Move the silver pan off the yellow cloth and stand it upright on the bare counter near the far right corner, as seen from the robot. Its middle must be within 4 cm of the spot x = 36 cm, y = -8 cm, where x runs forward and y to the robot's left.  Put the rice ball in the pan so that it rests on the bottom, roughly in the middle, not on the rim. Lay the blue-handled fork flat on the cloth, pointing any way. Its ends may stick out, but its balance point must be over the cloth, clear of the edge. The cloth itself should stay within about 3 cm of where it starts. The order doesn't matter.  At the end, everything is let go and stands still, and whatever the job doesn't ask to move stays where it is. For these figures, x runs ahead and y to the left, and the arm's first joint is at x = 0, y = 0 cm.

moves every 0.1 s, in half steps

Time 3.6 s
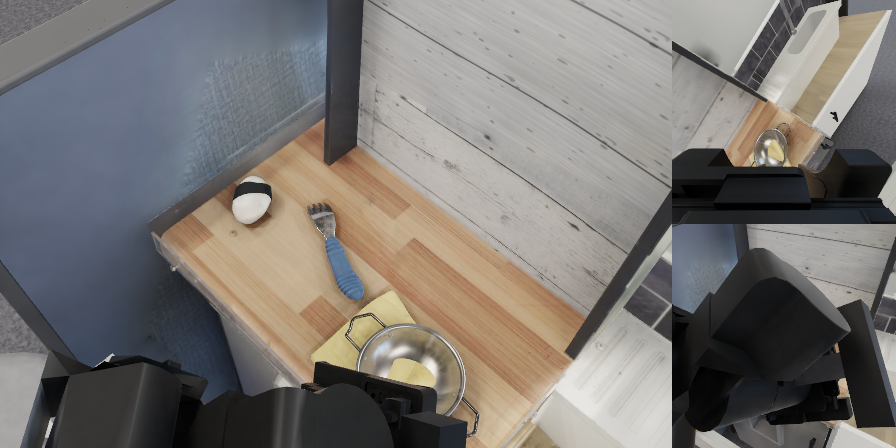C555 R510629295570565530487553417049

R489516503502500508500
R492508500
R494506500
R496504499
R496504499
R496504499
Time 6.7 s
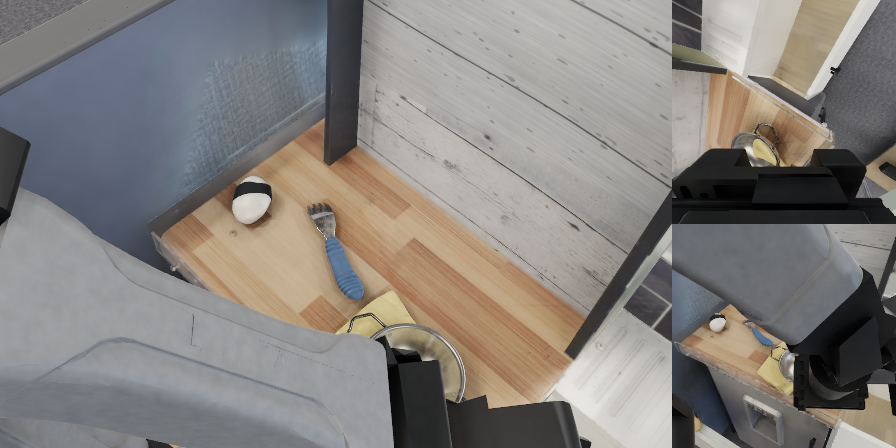C555 R512643300523590536467542416027

R526488505499492490500
R522490504499494490500
R514494504500496494500
R509498502
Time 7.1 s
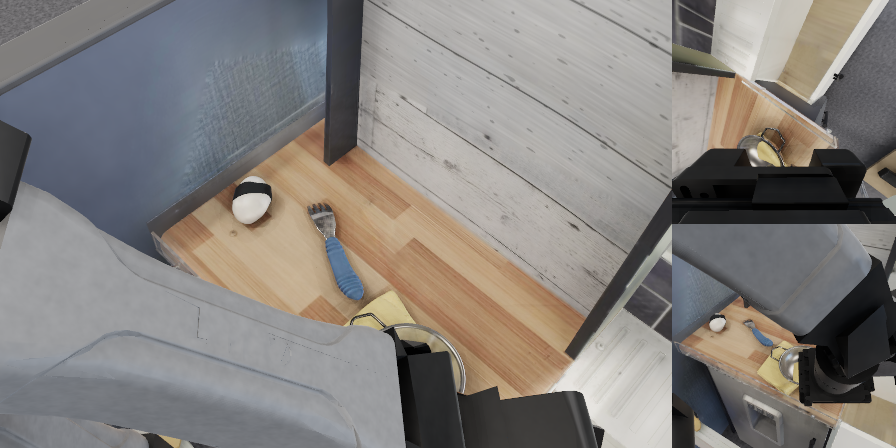C555 R515642300525590536470543415027

R509500502
R508498500
R506498500
R504498501
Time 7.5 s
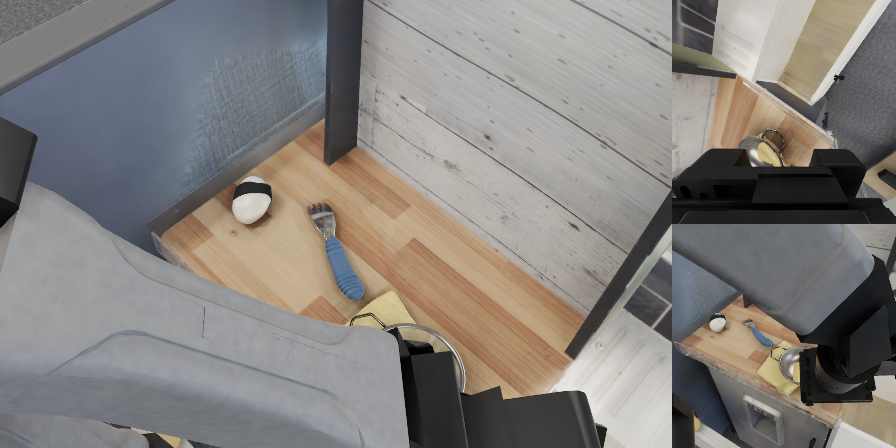C555 R515642300525590537471543415027

R504498501
hold
hold
hold
hold
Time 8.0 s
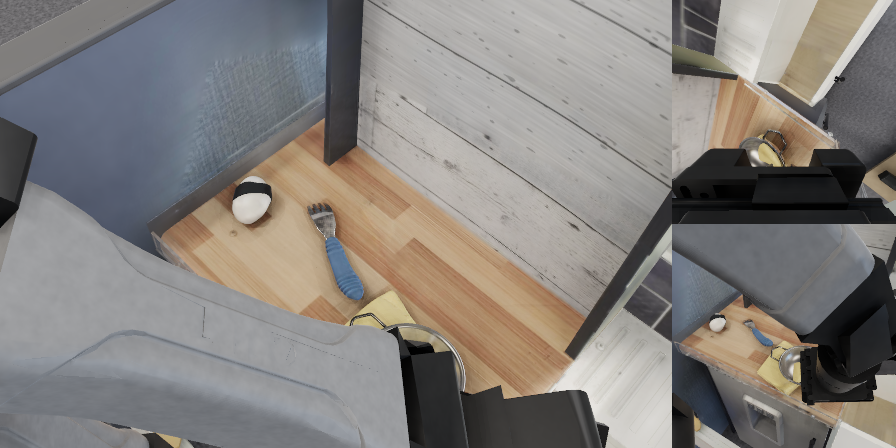C555 R516642300526589537471543415027

R500500500500500500474
R500500500500500500474
R500500500500500500485
hold
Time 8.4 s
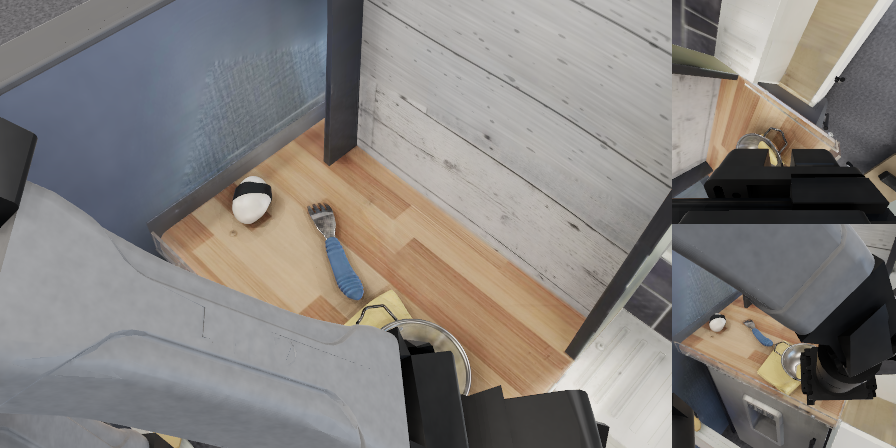C555 R516642300526589537472543415002

hold
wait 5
R503470503
R509442508499500498498
R529442527501500496498
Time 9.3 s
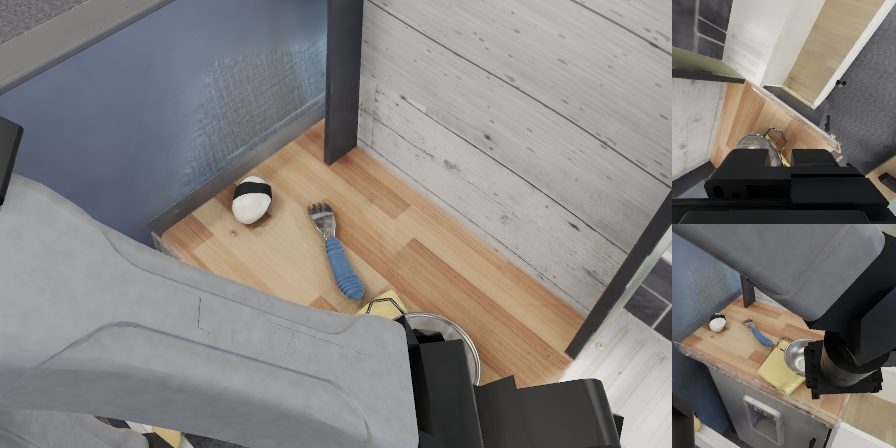C555 R519638301528588537474544414002

R541458544502502493498
R537482547501504498498
R546504547500506500498
R560510545499510496498
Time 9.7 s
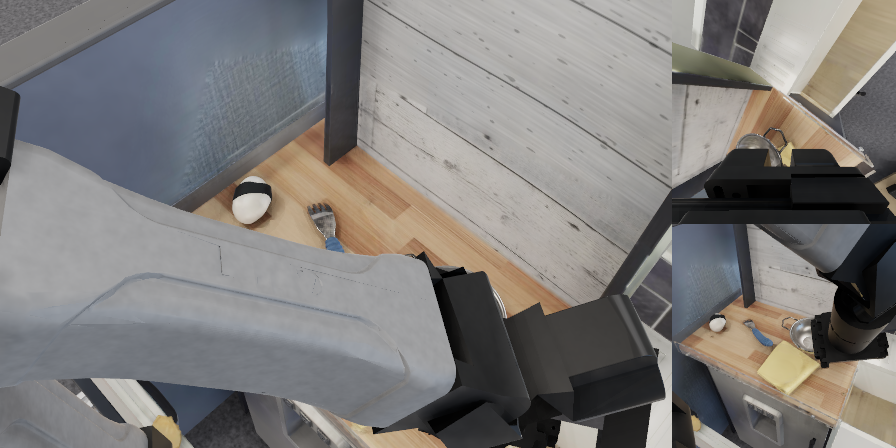C555 R524634310529587541478547415002

R572508543500510492498
R559504528499510490498
R549514518496512495498
R537526512496510499498
